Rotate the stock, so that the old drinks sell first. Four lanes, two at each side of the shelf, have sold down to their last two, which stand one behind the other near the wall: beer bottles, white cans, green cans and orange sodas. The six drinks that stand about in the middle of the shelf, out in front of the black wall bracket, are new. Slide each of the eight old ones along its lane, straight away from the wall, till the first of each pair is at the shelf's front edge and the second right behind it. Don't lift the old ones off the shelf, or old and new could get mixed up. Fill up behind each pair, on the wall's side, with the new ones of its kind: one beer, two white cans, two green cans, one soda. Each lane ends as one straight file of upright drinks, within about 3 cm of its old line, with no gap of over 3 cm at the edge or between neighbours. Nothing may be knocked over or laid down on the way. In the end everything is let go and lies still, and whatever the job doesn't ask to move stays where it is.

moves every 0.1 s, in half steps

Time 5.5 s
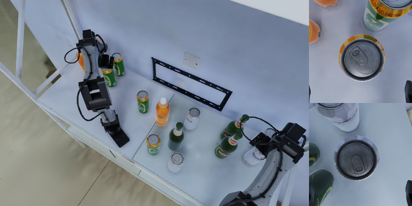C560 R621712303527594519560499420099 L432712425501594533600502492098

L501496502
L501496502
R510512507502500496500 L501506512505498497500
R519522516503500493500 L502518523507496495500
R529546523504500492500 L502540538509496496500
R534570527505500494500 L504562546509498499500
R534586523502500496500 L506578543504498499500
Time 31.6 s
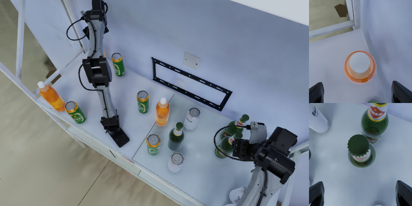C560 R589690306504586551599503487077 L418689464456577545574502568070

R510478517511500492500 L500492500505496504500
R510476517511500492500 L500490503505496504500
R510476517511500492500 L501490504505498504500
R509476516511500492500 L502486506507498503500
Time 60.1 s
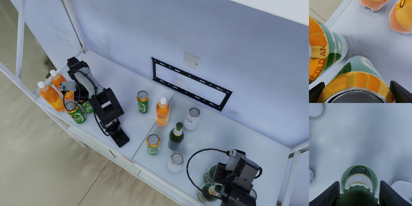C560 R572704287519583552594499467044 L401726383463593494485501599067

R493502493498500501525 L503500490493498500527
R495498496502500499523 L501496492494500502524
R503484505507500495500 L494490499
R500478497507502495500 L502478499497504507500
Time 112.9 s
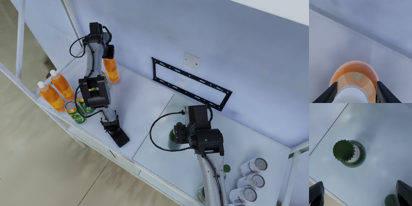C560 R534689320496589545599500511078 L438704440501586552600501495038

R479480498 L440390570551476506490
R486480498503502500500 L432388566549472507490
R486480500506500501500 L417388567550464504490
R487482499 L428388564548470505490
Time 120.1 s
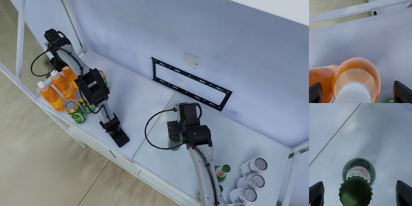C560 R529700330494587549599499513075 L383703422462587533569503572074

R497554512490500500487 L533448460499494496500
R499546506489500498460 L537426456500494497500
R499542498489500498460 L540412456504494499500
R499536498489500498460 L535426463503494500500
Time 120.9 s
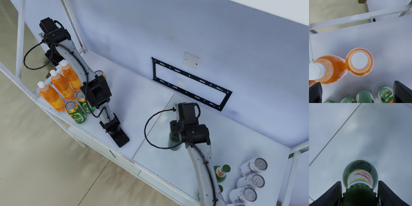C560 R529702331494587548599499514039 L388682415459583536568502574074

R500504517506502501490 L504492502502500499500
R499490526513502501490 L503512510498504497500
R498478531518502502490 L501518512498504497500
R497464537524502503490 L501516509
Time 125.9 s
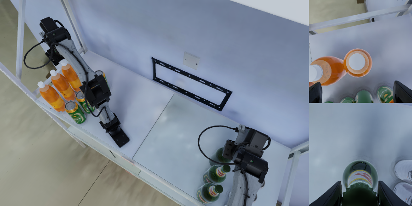C560 R582702306517587547594500467040 L388682416459584537569502573074

R499514488493498500529
R499508491497498500526
R503488505505498497500
R496478491503498498500
R490466475500496500500
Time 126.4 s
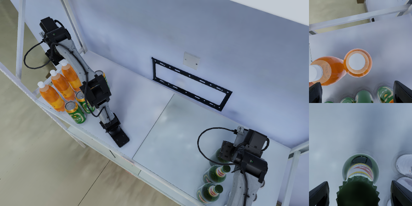C560 R581704304515589543594500467067 L388682416459584537569502573074

R483438458
R478410449501496502500
R481396457507496500500
R482398468508496501500
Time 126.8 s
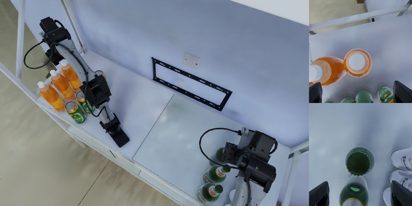C560 R580690298516588545594500467067 L388682416459584537569502573074

R488426484507496500500
R495450496507496500500
R502484503501500502500
R507500510498502501500
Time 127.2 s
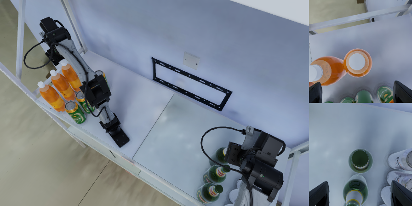C560 R579681297517586549595499468067 L388682416459584537569502573074

R507502510
R506498508
R506494505
R506494505
R506494505
R505494507
R505494507
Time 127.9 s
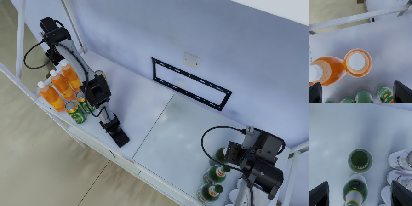C560 R579682297517586548595499467067 L388682416459584537569502573074

R505496507
R505496507
R503496505
R503496505
R503496505
R505496507
R505496507
R503496505
R503496505
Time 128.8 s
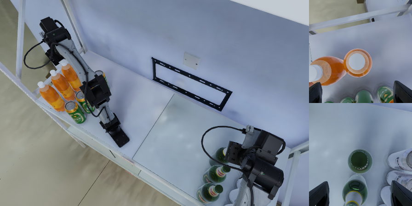C560 R579682297517586548595499467067 L388682416459584537569502573074

R503496505
R503498505
R502498503
R504498502
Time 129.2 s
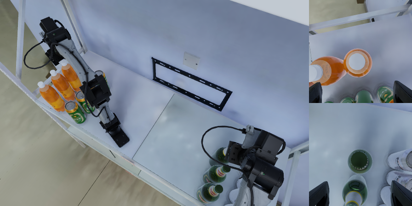C560 R579682298517586548595499467067 L388682416459584537569502573074

R504498502
R502498503
R502498503
R502498503
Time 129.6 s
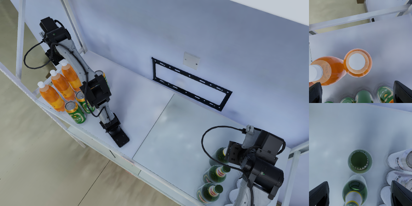C560 R579682298517586548595499467067 L388682416459584537569502573074

R502498503
R502498503
R502498503
R502498503
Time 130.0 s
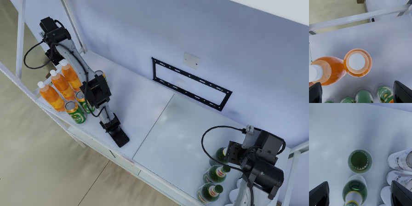C560 R579682298517586548595499467067 L388682416459584537569502573074

R502498503
R502498503
R502498503
done
